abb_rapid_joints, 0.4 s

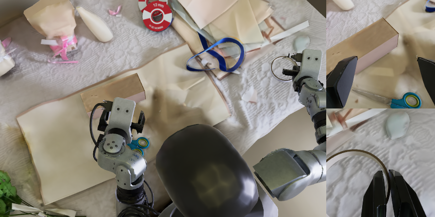R joints 1 -54 -17 21 67 24 -6, 229 -475 45, 63 -47 -62, -61 -79 -2, 6. L joints -38 5 -17 -34 49 82 -64, 320 32 132, 66 -50 -56, -66 -74 -11, 71. Camera -2 105 961, 32 -18 -93, -49 -87 0
T_ROB_R: MoveAbsJ [1.1,-53.9,-16.6,20.7,66.9,24.4,-6.3], vmax, fine, tool0;
T_ROB_R: g_MoveTo 5.8;
T_ROB_L: MoveAbsJ [-38.2,5.3,-17.5,-33.8,48.9,82.3,-64.4], vmax, fine, tool0;
T_ROB_L: g_MoveTo 71.3;

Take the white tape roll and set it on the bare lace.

T_ROB_R: MoveAbsJ [-11.4,-53.6,-11.4,49.0,58.6,17.2,8.3], vmax, fine, tool0;
T_ROB_R: g_MoveTo 0.0;
T_ROB_L: g_MoveTo 71.6;
